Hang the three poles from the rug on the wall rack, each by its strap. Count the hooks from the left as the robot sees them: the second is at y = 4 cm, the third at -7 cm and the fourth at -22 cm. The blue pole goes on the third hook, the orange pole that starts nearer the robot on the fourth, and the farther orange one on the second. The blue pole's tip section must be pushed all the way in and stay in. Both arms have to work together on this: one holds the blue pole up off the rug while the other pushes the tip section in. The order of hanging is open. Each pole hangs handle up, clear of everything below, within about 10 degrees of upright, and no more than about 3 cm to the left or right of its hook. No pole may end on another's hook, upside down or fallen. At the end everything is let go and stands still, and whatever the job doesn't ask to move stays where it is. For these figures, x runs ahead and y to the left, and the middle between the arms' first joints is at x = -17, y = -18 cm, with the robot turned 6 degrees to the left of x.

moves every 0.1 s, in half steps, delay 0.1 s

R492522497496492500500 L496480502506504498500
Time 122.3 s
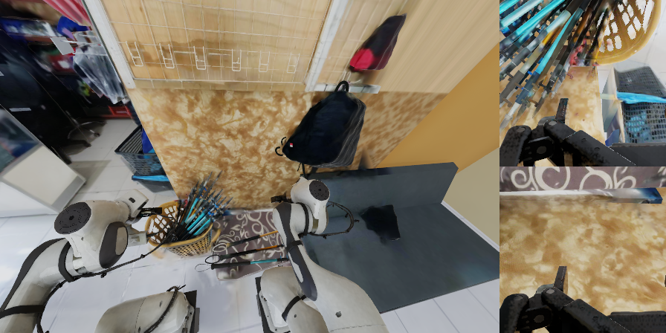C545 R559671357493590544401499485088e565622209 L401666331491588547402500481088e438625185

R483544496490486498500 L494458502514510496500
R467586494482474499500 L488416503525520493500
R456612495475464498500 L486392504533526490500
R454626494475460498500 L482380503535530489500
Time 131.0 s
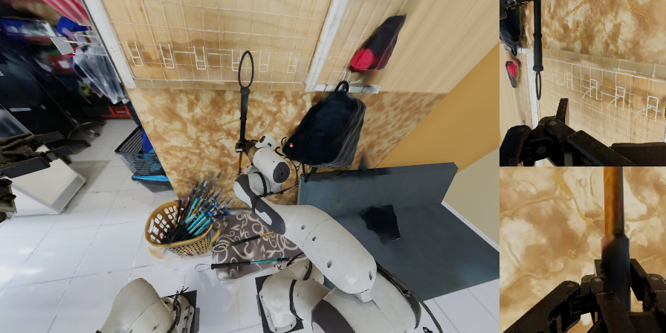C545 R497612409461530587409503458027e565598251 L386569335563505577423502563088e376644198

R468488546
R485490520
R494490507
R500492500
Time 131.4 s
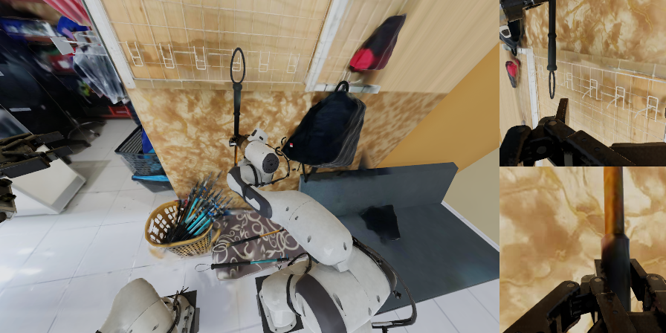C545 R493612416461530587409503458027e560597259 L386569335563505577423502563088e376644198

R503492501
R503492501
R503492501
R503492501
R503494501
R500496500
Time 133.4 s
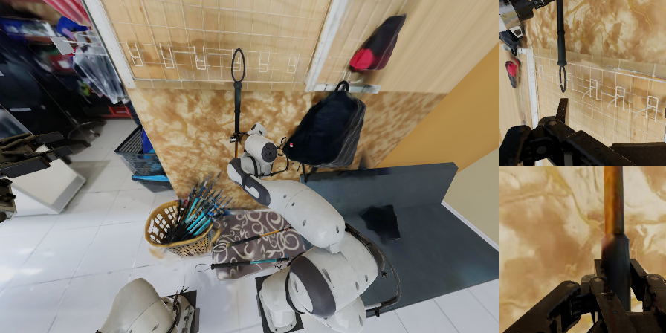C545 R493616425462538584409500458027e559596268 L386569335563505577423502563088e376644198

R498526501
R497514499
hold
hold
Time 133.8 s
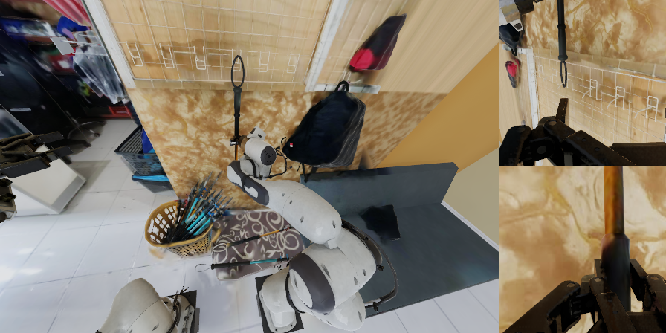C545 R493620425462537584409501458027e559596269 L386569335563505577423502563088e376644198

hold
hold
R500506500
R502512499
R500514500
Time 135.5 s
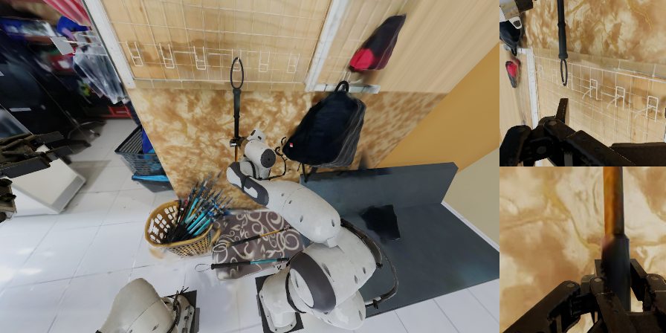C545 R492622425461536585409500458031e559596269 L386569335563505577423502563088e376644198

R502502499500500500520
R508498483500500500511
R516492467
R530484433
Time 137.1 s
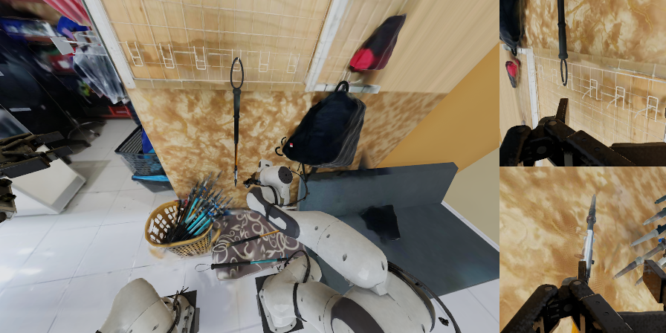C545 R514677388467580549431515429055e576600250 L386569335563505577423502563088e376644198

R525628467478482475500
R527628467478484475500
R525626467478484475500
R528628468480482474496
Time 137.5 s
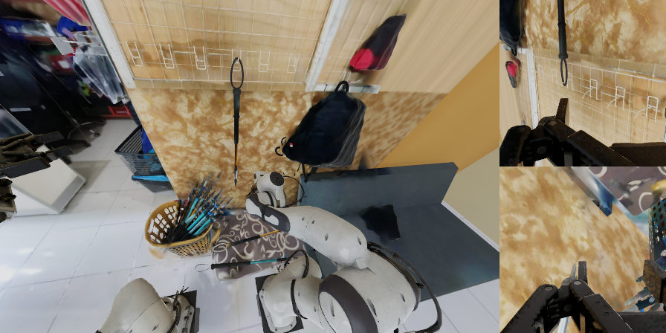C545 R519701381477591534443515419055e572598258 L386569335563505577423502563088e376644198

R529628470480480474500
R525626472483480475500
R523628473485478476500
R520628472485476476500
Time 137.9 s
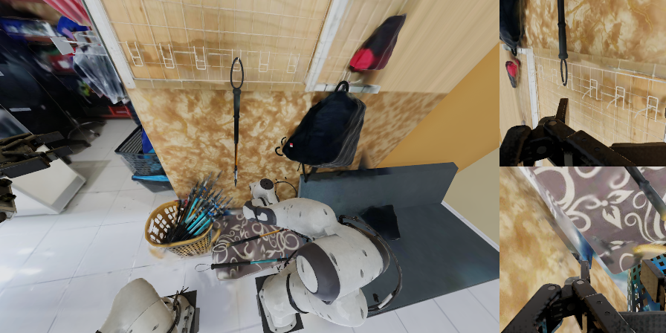C545 R525728374491598517459512410051e562597274 L386569335563505577423502563088e376644198

R519630474487474475500
R518628477489472474500
R518630477489470474500
R517630478489470474500
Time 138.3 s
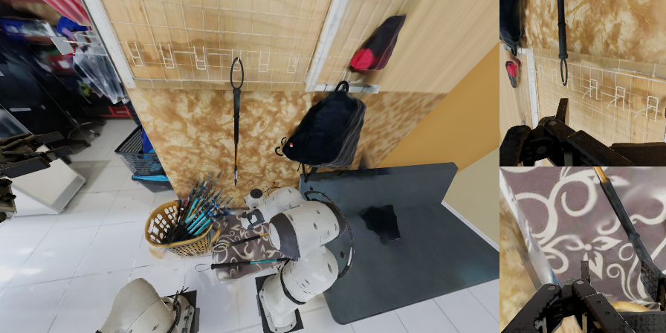C545 R530755368507599507481508402051e548602295 L386569335563505577423502563088e376644198

R516628482492468475500
R516630482494466476500
R516630482494464476500
R513622484495466478500
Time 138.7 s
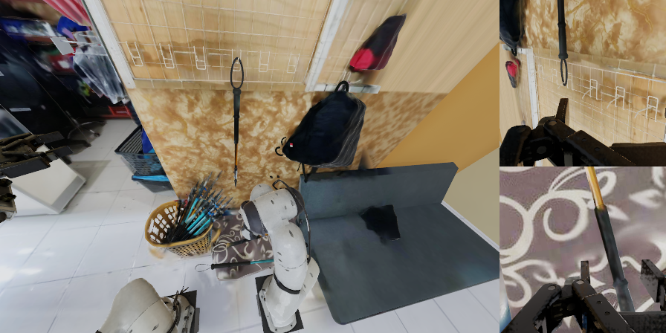C545 R533786362526596504511501401051e527621315 L386569335563505577423502563088e376644198

R511612489496468480500
R510574493496476486500
R507546497499486492500
R505512502499494498500
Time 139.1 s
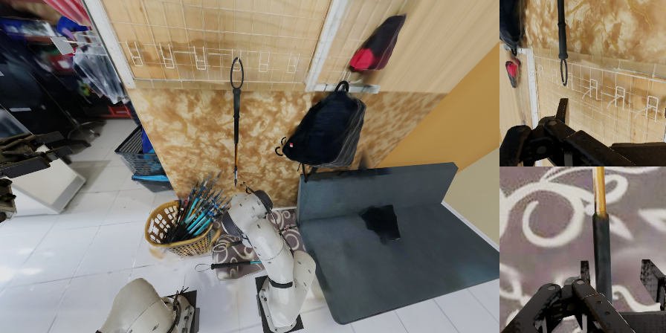C545 R535803359535594506527496404051e511638321 L386569335563505577423502563088e376644198

R504502500
hold
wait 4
R511524500
R519548503
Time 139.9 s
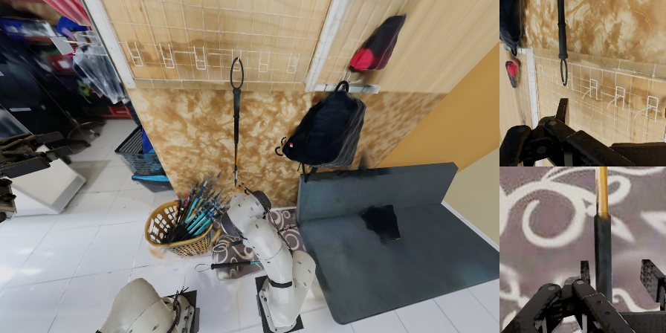C545 R535804360535593506529496404051e510641322 L386569335563505577423502563088e376644198

R532588508
R538606512
R535600511
R528584510
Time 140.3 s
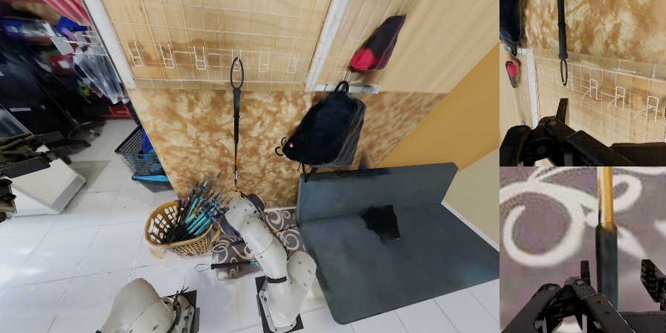C545 R542821360535593506529495404051e507657327 L386569335563505577423502563088e376644198

R512546508502500499460
R504524505502500499460
R499506503500500500460
R501504502500500500462
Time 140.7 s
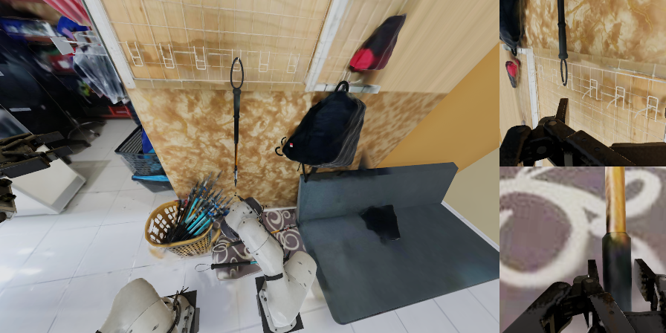C545 R545830362535593507529496404028e506668330 L386569335563505577423502563088e376644198

R503504497499500498472
R501504497499500498474
R501504497499500498474
R501504497500500500474
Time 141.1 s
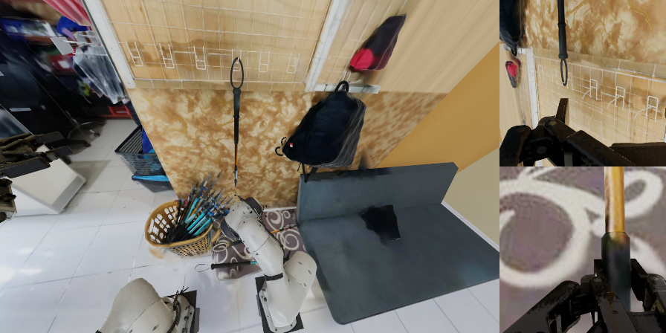C545 R545830362535593507529496404027e506668330 L386569335563505577423502563088e376644198

R501504497
R501504497
R501502497
hold
R495496493
R489488489498498501490
R471464478494492507490
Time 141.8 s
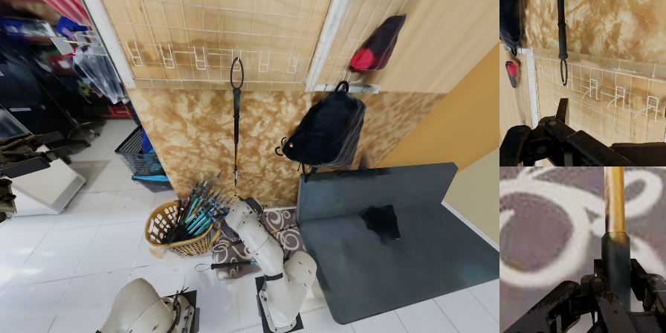C545 R545830361535593506530495405027e506665329 L386569335563505577423502563088e376644198

R456444473493488509490
R449424467492488512490
R447418462491488510490
R446408465495490509490
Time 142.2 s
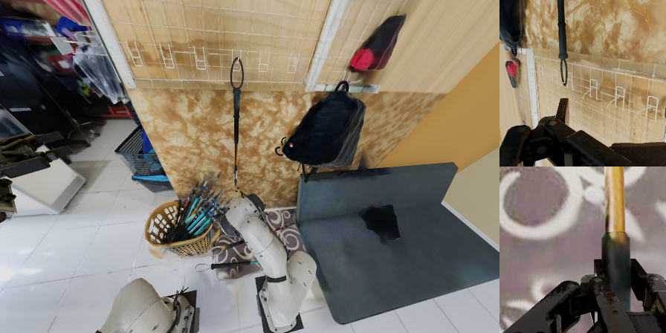C545 R535819355527596505538494408027e508654326 L386569335563505577423502563088e376644198

R450398469498492505490
R451390473503494501490
R454384474506496499490
R455380480508498499490
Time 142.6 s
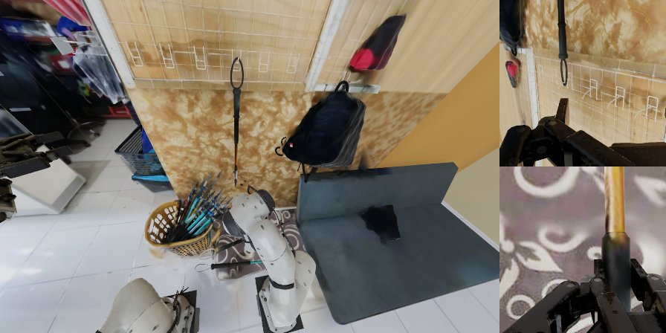C545 R522794349523597507544496410027e516628314 L386569335563505577423502563088e376644198

R459378481508500499490
R461376491510502502490
R460378493512504503490
R461380495513506505490
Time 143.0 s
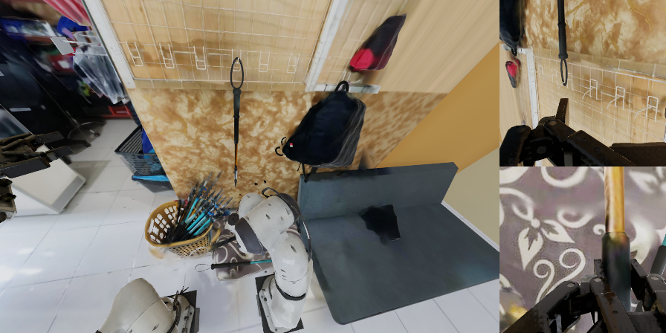C545 R514772347521597513543503410027e528609298 L386569335563505577423502563088e376644198

R460380498514506507490
R465378504515508511490
R468380507515510511490
R463380511516512513490
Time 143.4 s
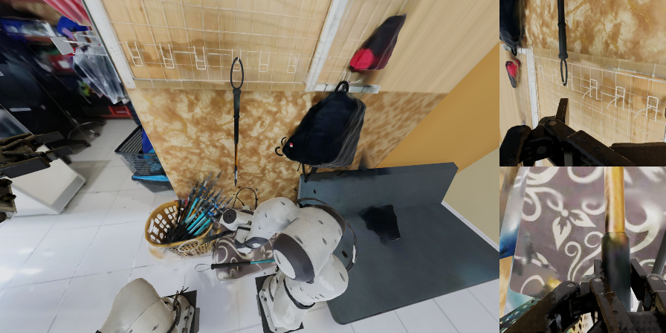C545 R504743348514596524536517409027e555598281 L386569335563505577423502563088e376644198

R462380514517514514490
R465378519519516518490
R466378523519516520490
R468380527520516522490
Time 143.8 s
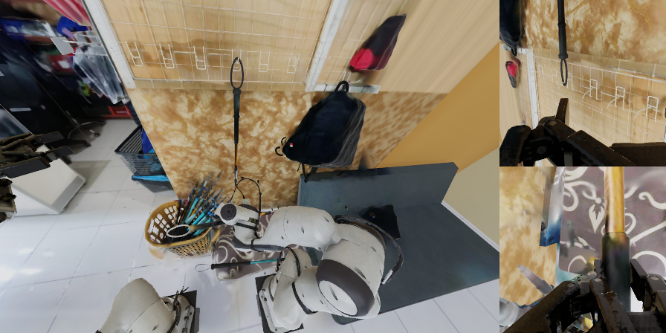C545 R496721351505594534524532409027e573597270 L386569335563505577423502563088e376644198

R467380529520518522490
R468378531523518523490
R467378529523518523490
R469380529523518523490
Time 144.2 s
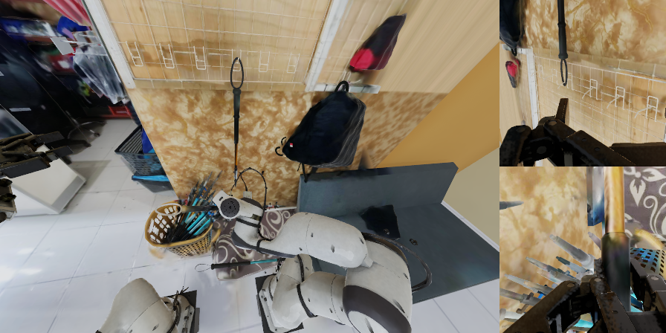C545 R488691359493586551503551414027e583600260 L386569335563505577423502563088e376644198

R468380531522518521490
R466376532522518521490
R468378531520520522490
R468376531521520524490
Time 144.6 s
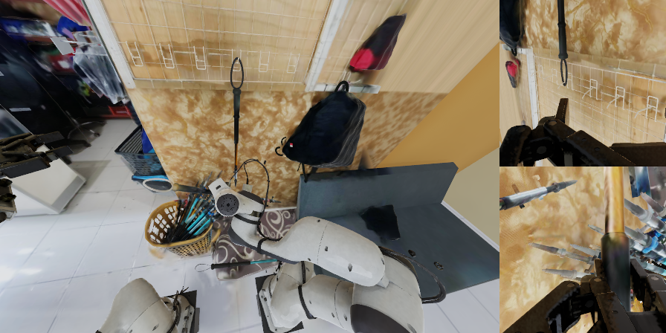C545 R480666365486575565481562424027e584601254 L386569335563505577423502563088e376644198

R468378531523518523490
R464380533523518523490
R460386534520518526490
R455388537518518527490
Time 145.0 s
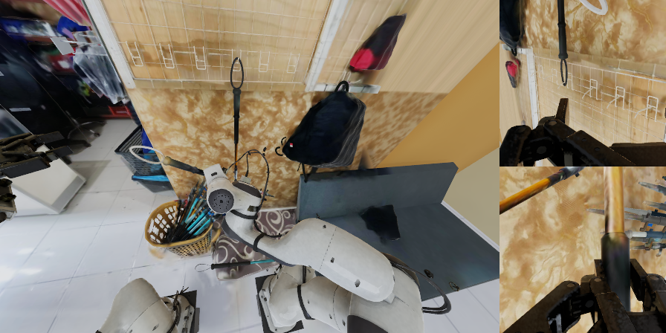C545 R474643371483563576462567436027e580601252 L386569335563505577423502563088e376644198

R453390538516516528490
R449394539515516530490
R447398540512516534490
R443404540511516535490
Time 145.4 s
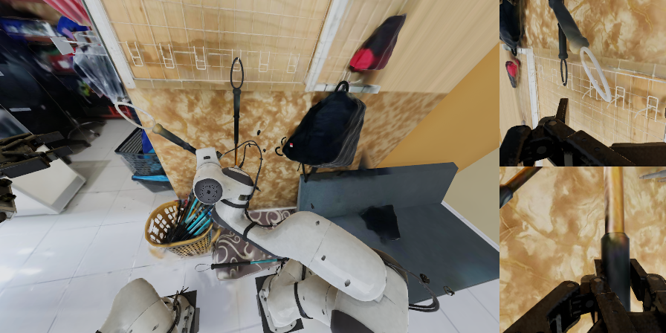C545 R464621378480550584440562449027e572599254 L386569335563505577423502563088e376644198

R441404540511514535490
R438410542509514537490
R436412545507514541490
R430418545505512541490
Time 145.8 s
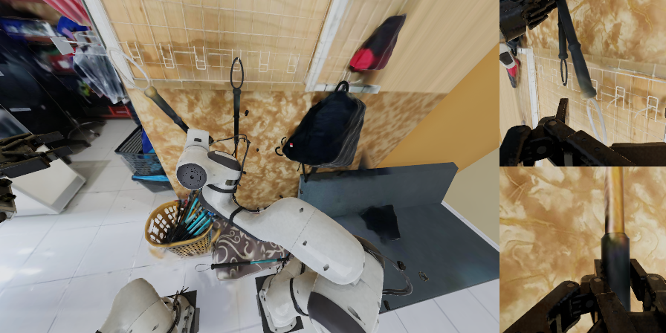C545 R452602387477539589420545460027e561597262 L386569335563505577423502563088e376644198

R428418546503512542490
R430430545503510542490
R434438544504510540490
R449474537503508532490
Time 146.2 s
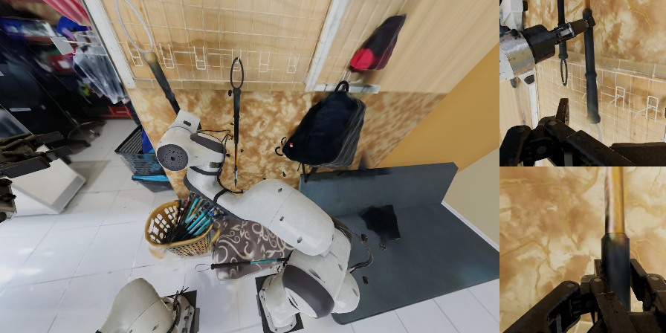C545 R435586397473528592406514468027e549597274 L386569335563505577423502563088e376644198

R460504533499506524490
R480544524499504513490
R490566522498502505490
R498582516
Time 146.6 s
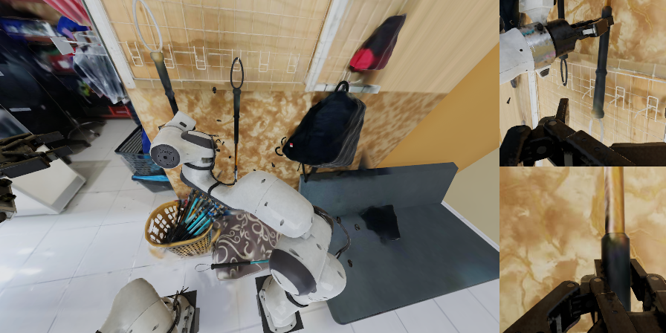C545 R430595403473527593404503471027e544599281 L386569335563505577423502563088e376644198

R499576513498500501490
R500560511
R499548509498500501490
R500526504
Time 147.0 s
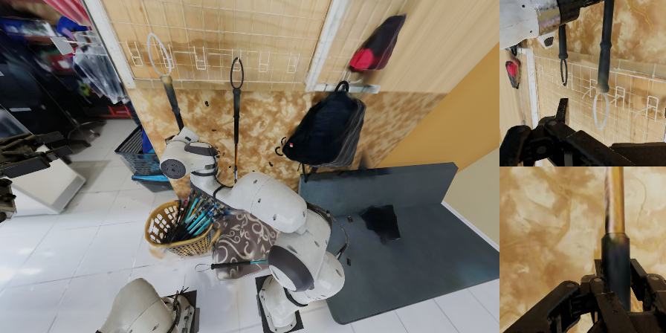C545 R429609405473529592404503471027e544599282 L386569335563505577423502563088e376644198

R501512502
hold
hold
R500494500
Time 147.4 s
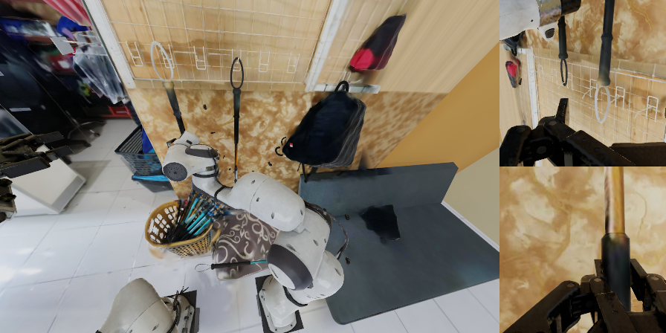C545 R429613406473529592404502471027e543599282 L386569335563505577423502563088e376644198

R500494500
hold
hold
hold
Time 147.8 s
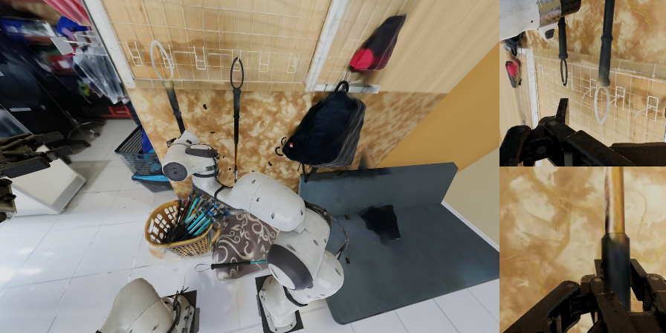C545 R429612406473529592404502471027e543599283 L386569335563505577423502563088e376644198

hold
R500502511498500501490
R500502520494500501490
R499506538489498500490
R496508545487498499490
R497522538490500498490
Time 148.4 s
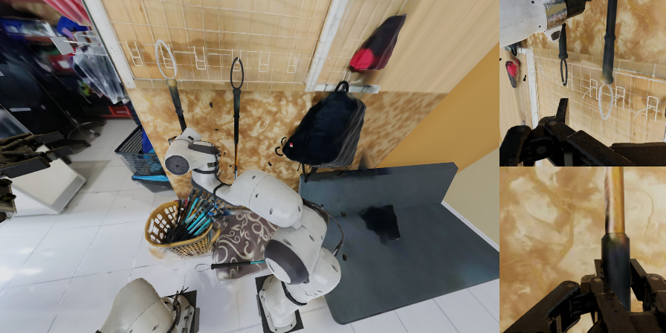C545 R430613412473534590404500471027e542600286 L386569335563505577423502563088e376644198

R495532524493500499490
R496540506
R499540503
R500532500
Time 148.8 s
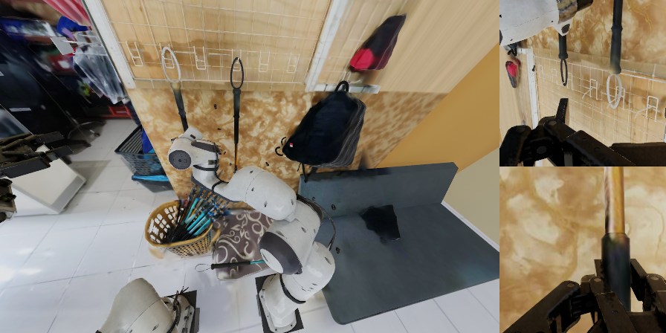C545 R429619415473537589404500471027e540601289 L386569335563505577423502563088e376644198

R501522502
R501508502
R500506500
hold
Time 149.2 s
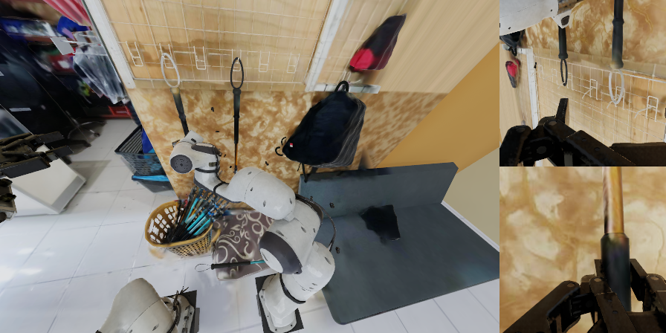C545 R429623415473537589404500471027e540601289 L386569335563505577423502563088e376644198

hold
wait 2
R501508502
R501512502
R500516500
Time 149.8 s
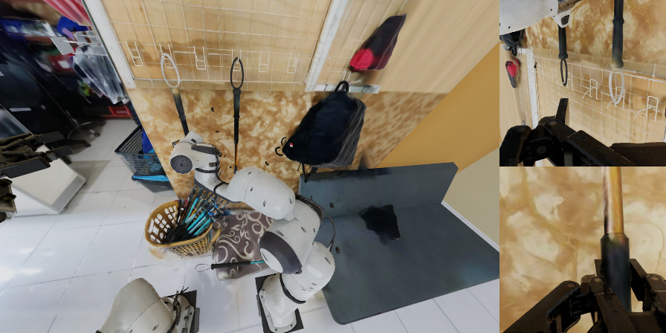C545 R429623415473536589404500471027e540601289 L386569335563505577423502563088e376644198

R500522500
R500500500500500500490
hold
hold
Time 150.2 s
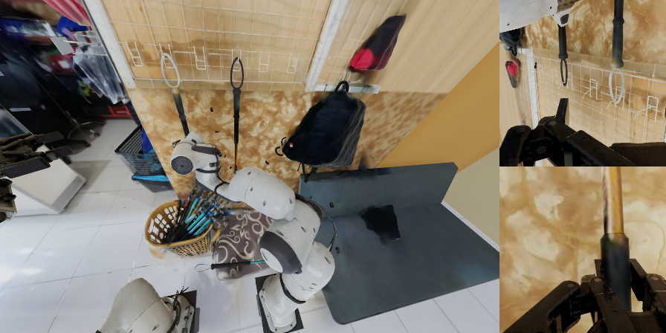C545 R429623415473536589404500471027e540601289 L386569335563505577423502563088e376644198

hold
R500500500500500500528
R500500500500500500528
R499500498500500500528
